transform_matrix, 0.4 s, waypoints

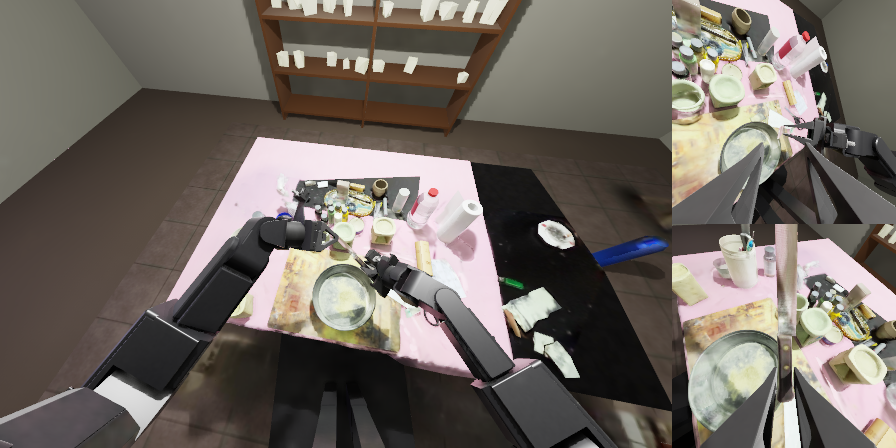R 405 -65 199, 51 57 -65, 80 -59 11, 19. L 442 43 319, 23 -74 -63, -38 -67 64, 45. Base. Camera 219 24 776, 50 0 -87, 0 -100 0
right matrix: 0.323 0.797 0.510 0.405 0.573 -0.594 0.565 -0.065 0.753 0.110 -0.649 0.199; gripper: 0.019
left matrix: 0.897 -0.378 0.229 0.442 -0.093 -0.668 -0.738 0.043 0.432 0.641 -0.634 0.319; gripper: 0.045
base: 0.000 0.000 0.000

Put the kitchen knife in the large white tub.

right matrix: 0.323 0.798 0.509 0.405 0.573 -0.593 0.566 -0.063 0.753 0.109 -0.649 0.201; gripper: 0.000
left matrix: 0.898 -0.377 0.227 0.445 -0.093 -0.668 -0.739 0.030 0.430 0.642 -0.635 0.307
